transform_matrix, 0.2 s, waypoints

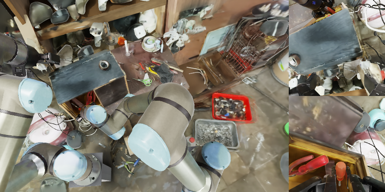R 305 330 64, 41 49 -77, -77 63 0, 19. L 367 366 419, 49 0 -87, -1 100 -1, 88. Camera -103 -9 954, 48 -2 -88, -6 -100 -2
right matrix: -0.486 -0.773 0.409 0.305 -0.594 0.635 0.495 0.330 -0.642 -0.003 -0.767 0.064; gripper: 0.019
left matrix: -0.873 -0.011 0.488 0.367 -0.013 1.000 0.000 0.366 -0.488 -0.007 -0.873 0.419; gripper: 0.088

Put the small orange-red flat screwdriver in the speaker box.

right matrix: -0.465 -0.795 0.390 0.327 -0.613 0.607 0.506 0.343 -0.639 -0.004 -0.769 0.061; gripper: 0.000
left matrix: -0.872 -0.011 0.489 0.367 -0.013 1.000 0.000 0.366 -0.488 -0.006 -0.873 0.419
